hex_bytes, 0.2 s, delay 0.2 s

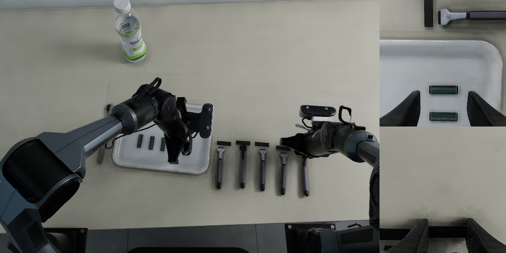R 307 849 264, 2 98 20, 100 0 -10, 37. L -14 797 268, 26 96 -2, -12 1 -99, 48. Camera 863, -1 93 36, 100 1 0

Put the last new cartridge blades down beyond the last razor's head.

80080080080080080079780080080080080080085C
